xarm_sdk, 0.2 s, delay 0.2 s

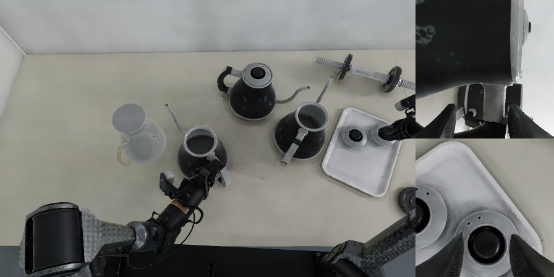R 397 -526 74, 39 19 -90, 43 -90 0, 41. L 228 16 144, 80 -52 -31, 20 -24 95, 46. Camera 4 -2 869, 40 4 -92, 3 -100 -3
right.set_servo_cartesian([396.7, -525.9, 73.9, 179.9, -25.9, 25.8])
right.set_gripper_position(348)
left.set_servo_cartesian([227.6, 15.6, 143.8, 107.9, -5.0, 55.0])
left.set_gripper_position(395)

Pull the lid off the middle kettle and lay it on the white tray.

right.set_servo_cartesian([404.8, -492.1, 127.6, 179.4, -26.3, 21.2])
right.set_gripper_position(358)
left.set_servo_cartesian([198.7, 36.4, 178.2, 107.2, -2.4, 54.4])
left.set_gripper_position(398)
